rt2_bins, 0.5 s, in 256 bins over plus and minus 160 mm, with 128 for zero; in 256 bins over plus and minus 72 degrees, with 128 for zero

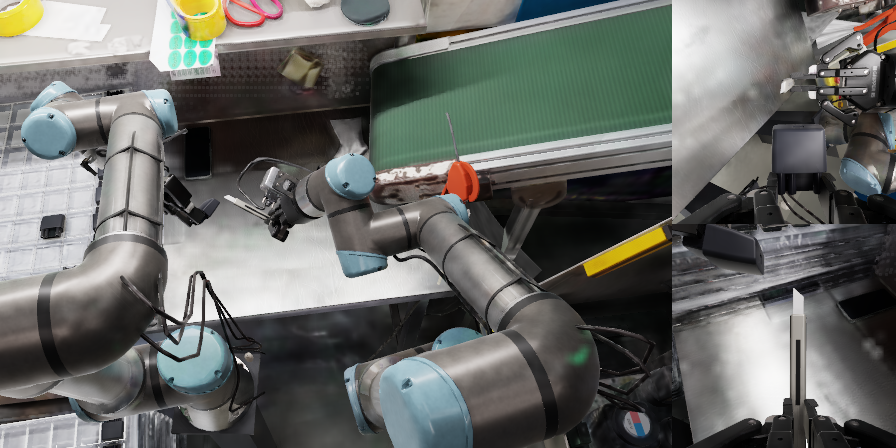R 301 119 182, 25 50 -83, 95 -30 10, 12. L 256 260 257, -35 -68 -64, -30 -57 77, 36. Camera -324 -17 1190, 52 1 -85, 1 -100 0

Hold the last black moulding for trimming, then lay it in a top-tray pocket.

0 129 114 36 89 145 131 254 128 128 128 128 128 128 254
